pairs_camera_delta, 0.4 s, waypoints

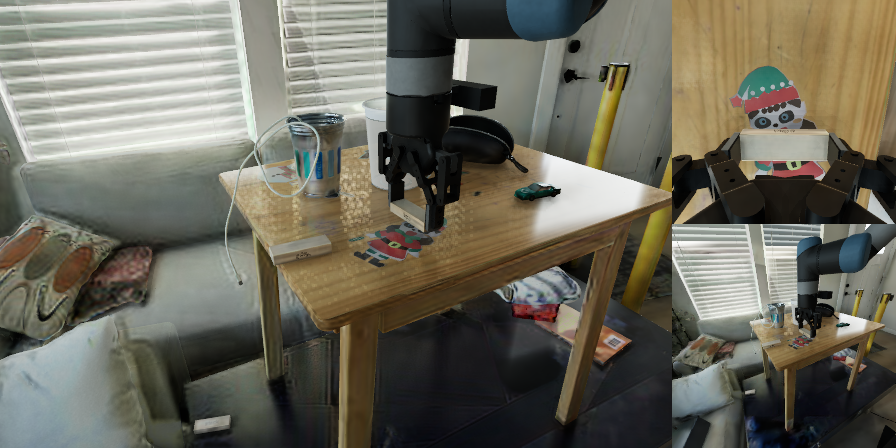R 104 -18 552, 5 89 46, 46 39 -80, 72. Camera 280, -4 -89 -46

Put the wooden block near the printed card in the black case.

position x=+100 y=-100 z=+30 rotation rx=+0.0 ry=-4.5 rz=-2.1 grip=-19
